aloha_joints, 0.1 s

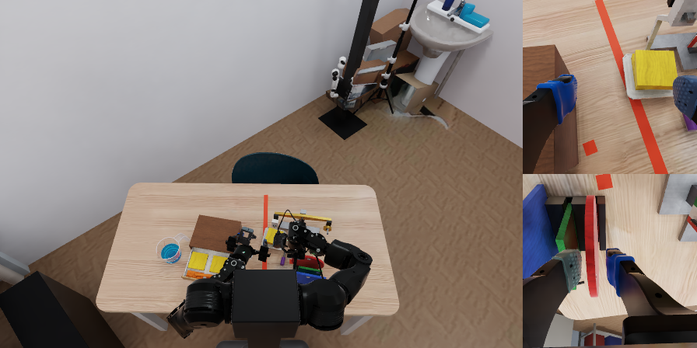R joints 56 40 -77 93 50 27 -80, 252 -126 135, -1 -18 -98, 99 -16 3, 23. L joints -4 -25 40 104 -22 23 27, 302 45 154, 79 -25 -56, -30 -95 1, 82. Camera -180 -2 1279, 57 1 -82, 1 -100 -1
[-0.077, -0.438, 0.698, 1.808, -0.385, 0.406, 0.470, 0.86, 0.969, 0.695, -1.336, 1.623, 0.874, 0.464, -1.404, 0.24]

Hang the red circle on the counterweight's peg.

[-0.077, -0.438, 0.698, 1.808, -0.385, 0.406, 0.470, 0.86, 0.941, 0.692, -1.349, 1.588, 0.839, 0.469, -1.361, 0.26]
